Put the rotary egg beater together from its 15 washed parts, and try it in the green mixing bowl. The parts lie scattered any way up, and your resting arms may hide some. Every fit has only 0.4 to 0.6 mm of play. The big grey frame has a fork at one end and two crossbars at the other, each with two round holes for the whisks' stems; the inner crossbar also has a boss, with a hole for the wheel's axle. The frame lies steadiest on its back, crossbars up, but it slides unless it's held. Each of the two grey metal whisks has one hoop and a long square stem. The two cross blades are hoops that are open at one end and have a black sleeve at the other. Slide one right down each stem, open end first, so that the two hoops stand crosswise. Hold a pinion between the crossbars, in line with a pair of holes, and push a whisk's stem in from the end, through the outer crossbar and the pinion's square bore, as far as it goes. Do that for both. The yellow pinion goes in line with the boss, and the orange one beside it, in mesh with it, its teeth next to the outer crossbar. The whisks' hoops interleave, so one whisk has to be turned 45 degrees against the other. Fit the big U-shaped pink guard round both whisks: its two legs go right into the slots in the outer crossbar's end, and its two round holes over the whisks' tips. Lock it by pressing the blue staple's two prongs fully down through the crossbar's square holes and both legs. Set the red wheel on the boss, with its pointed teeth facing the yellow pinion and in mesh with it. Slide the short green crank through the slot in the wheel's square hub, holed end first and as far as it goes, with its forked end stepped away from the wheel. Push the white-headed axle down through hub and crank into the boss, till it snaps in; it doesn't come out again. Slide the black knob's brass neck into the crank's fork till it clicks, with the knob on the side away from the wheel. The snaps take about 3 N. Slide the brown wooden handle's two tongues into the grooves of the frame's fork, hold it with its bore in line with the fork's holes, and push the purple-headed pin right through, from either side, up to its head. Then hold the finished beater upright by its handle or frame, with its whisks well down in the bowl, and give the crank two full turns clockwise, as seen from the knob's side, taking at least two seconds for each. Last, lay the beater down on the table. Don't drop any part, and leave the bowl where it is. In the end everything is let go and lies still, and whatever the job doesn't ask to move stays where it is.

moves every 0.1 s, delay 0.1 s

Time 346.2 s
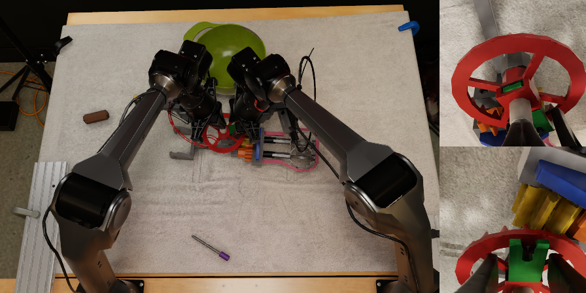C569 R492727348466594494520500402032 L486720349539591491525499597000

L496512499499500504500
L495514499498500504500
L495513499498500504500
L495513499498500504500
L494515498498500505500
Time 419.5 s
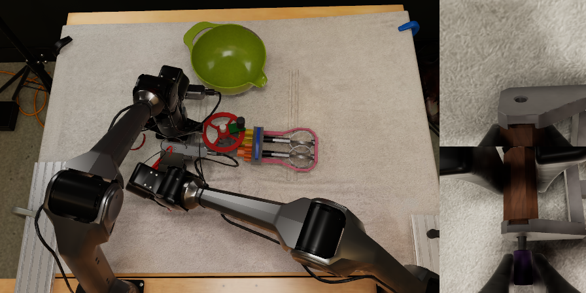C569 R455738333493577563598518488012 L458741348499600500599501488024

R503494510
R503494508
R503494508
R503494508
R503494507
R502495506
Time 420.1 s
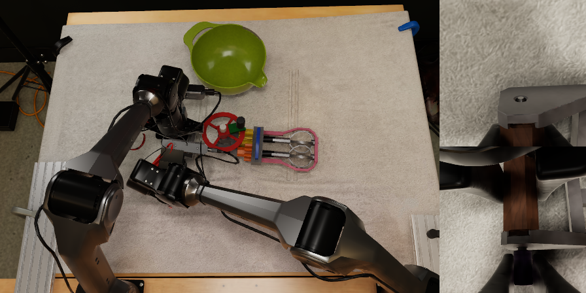C569 R455738334493577564597519488012 L458740348499600500599501488024

R502496504
R502496503
R502496503
R500499500500500499514 L500500500500500500522
R499502496500499499510 L501499500500500500522
R498504494 L501499501500500500518
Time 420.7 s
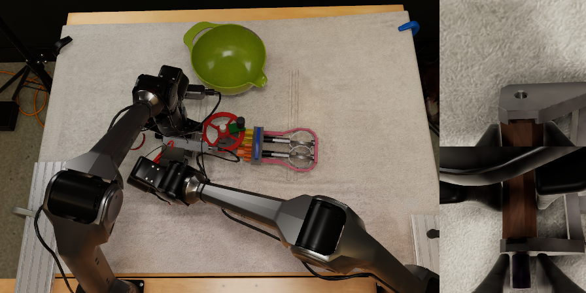C569 R456737336494576565597519487020 L458741348498600499599501488034

R495508487498497499500 L502498504
R493505480497496499500 L503491505
R493501476497496500500 L503484506
R496490470497496499500 L503474506502496498500
R500482466498496499500 L503465508503494497500
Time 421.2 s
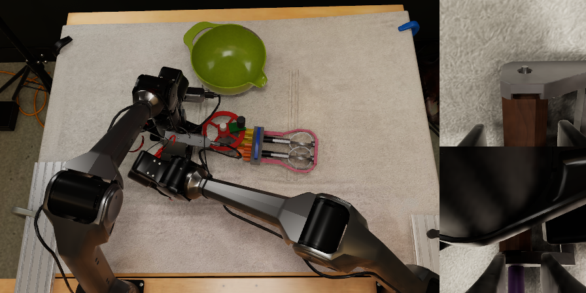C569 R457733338495574567597520485022 L457740346498600496599502487044

R513482469501496497500 L504469508502488496500
R524486475504496496500 L505477507500483494500
R521496481503497496500 L505486507500485495500
R523500487505496496500 L505490506499485495500
R527501491506496496500 L505493507499485495500
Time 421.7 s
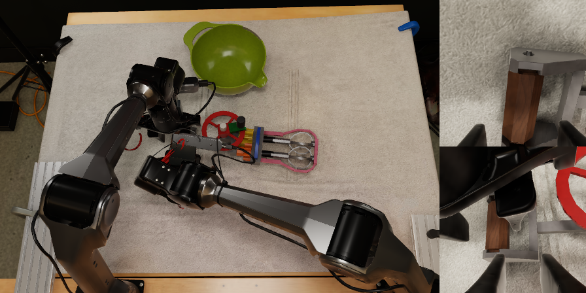C569 R465722334496569572597520486022 L457733346501600494600500501044

R532501494508496496500 L506495507498484494500
R533499496509497496500 L506497507498483494500
R533498497509497496500 L505498506498482494500
R532498496509497496500 L505497506498482494500
R533498497509496496500 L505497506497482494500
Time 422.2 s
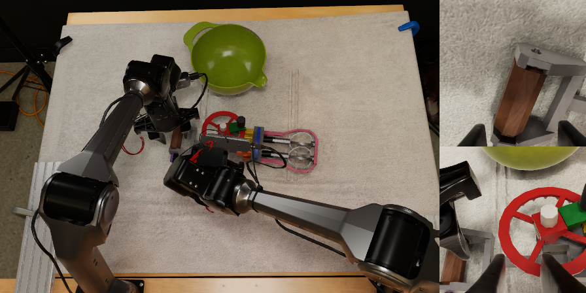C569 R481716336500558582598517488022 L458732346507599490597496522044

R533498497509496496500 L505497506497482494500
R532498497509496496500 L505498507497483495500
R532497498509496496500 L505498507498483495500
R532497498510496496500 L506498507498482495500
R531497499510496496500 L506497507498482494500
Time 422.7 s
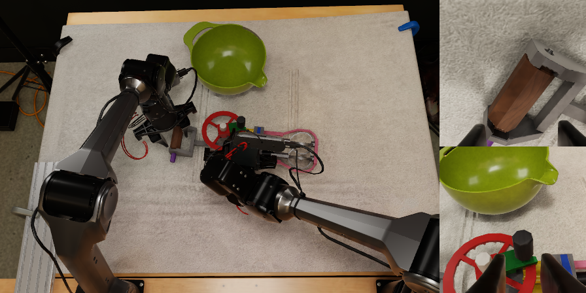C569 R498710340503544590598515490022 L459732346514598486590493543044

R531497499510496495500 L505498507498482494500
R531497499509495495500 L505498507497482494500
R530497499509495496500 L505499506497483495500
R529496500509495496500 L505500506498483495500
R529496500510494496500 L505500506498483495500
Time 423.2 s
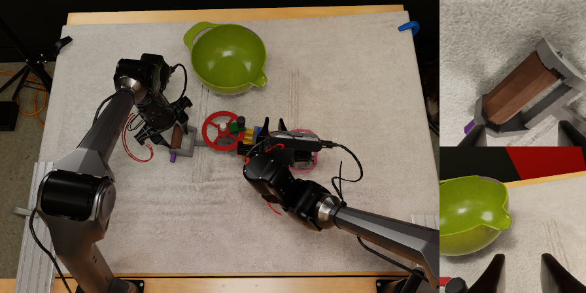C569 R515704343507527596599512490022 L460731346522596485578492563044

R527496500509493496500 L505500506497483494500
R526496500510493496500 L504499506498482494500
R525495501510492496500 L504499506498482494500
R524495501510492496500 L504499506498482495500
R524493501510492495500 L505497507498483495500
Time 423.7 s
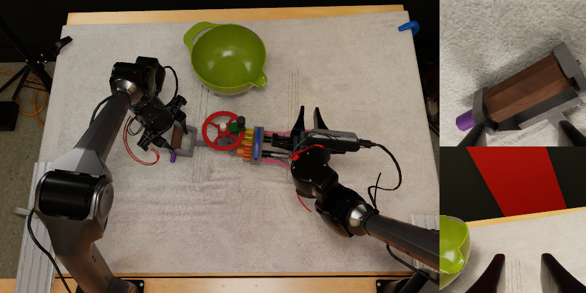C569 R533698346511511599599510488022 L460733346529594484561494579044

R523493501510491495500 L505495507498483494500
R522493501510491495500 L505495507499483494500
R523493502511491495500 L505495507499482494500
R523492502511491495500 L505495507499482494500
R522492502511491495500 L505495507499483495500
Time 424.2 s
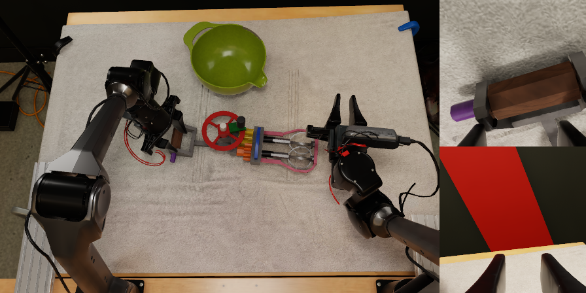C569 R550692349512494599599508489022 L460733346537592486542497591044

R517495502509491495500 L504495507499484495500
R512499501507491494500 L504495507499486495500
R506503500505491494500 L504495507500488495500
R502505500504491495500 L504495507500490496500
R498507499502491496500 L504495507501491497500
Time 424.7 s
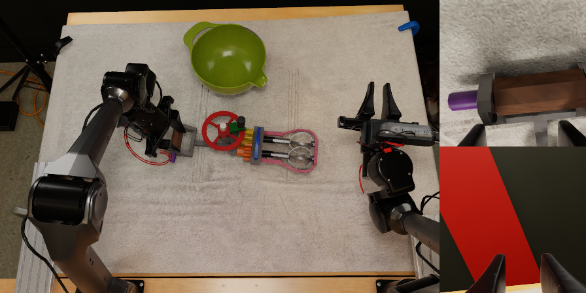C569 R564685351512478597599506489022 L461733346542590489525501597044

R493509499501492496500 L503495507501493497500
R490510498500492496500 L503495506502494497500
R489511498499492496500 L503495506502495497500
R490510498499491496500 L503495506502495497500
R490511499499491496500 L503495507502495497500
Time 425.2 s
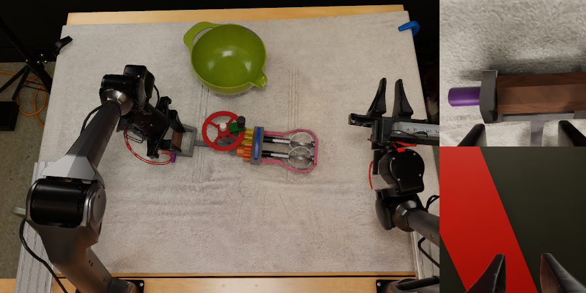C569 R569683352512473595599505489022 L461734346544589490517502598044

R490511499499491496500 L503495507502495498500
R489511499499492497500 L503495506502496498500
R486512498498492497500 L503495506502497498500
R483513498497491497500 L503495507502498498500
R482513498497491497500 L503495507502498498500
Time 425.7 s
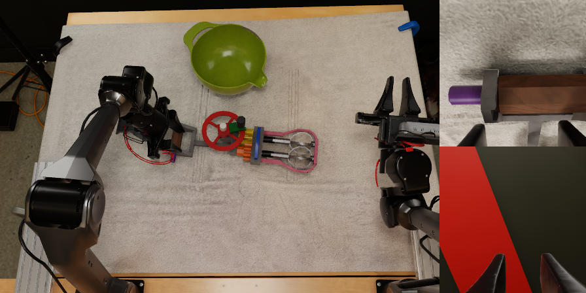C569 R571682352512470595599504489022 L461734346545589492514502599044

R482513498496491497500 L502495506502498498500
R482513498496492498500 L502495505
R485511498497493498500 L501496504
R489509499498495499500 L501497503
R494505499499497499500 L500498502
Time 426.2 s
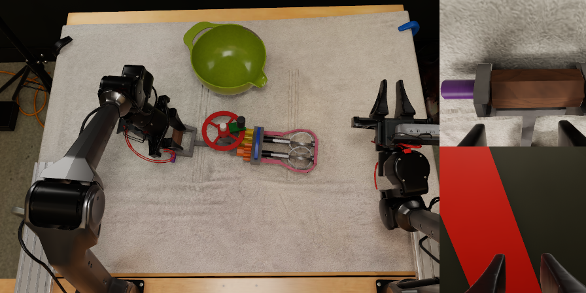C569 R568685352506472596600502495022 L461733347547588493512501599044

R497501499 L500498502
hold
hold
hold
hold
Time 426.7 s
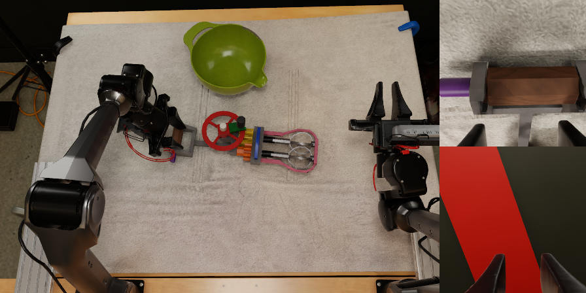C569 R567686352503473596600501497022 L461732348547588494512501599044

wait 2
L500501499500500500540
L500500499500500500540
L500500499500500500531
L500501499500500500512
hold
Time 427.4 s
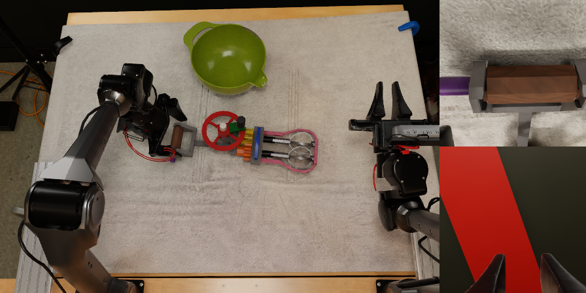C569 R567685352503472596600501497022 L461732348547588494512500599088

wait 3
L503508501499502500500
L506513503500503501500
L508516504500504501500
L508514504500504501500
L507514502499503501500
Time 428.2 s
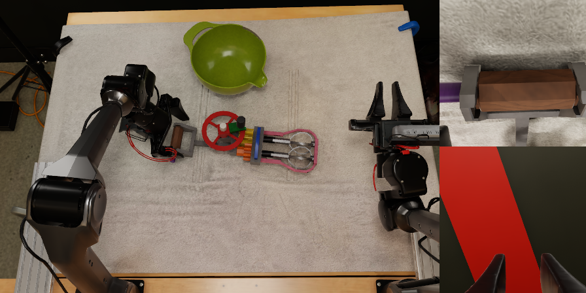C569 R567685352503472596600501497022 L463734348547588494513500599090

L506512502
L506512502
L506512502
L506513501
L506514499
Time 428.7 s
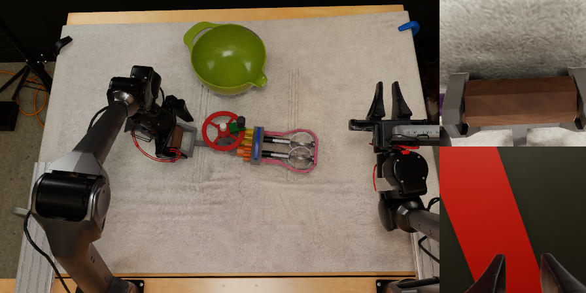C569 R567685352503472596600501497022 L465737349547588494515499599090

L505513498
L503511497
L502509497
L501508497
L501507497
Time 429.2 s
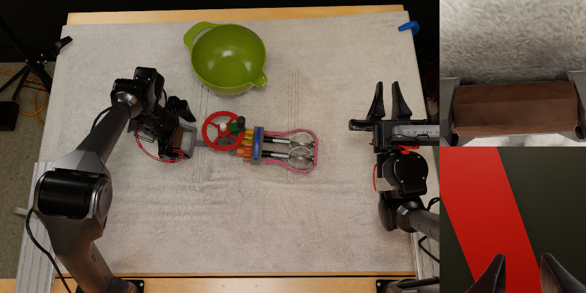C569 R567685352503472596600501497022 L466739349547588494515499599090

L501507497
L501506498
L500504499
L499502499
hold
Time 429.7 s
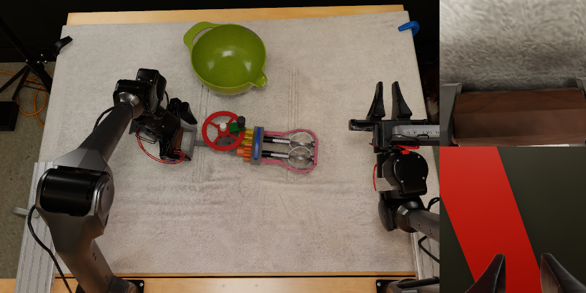C569 R567685352503472596600501497022 L466740349547588492515500599090

hold
hold
hold
L500500500500500500460
L500500500500500500460
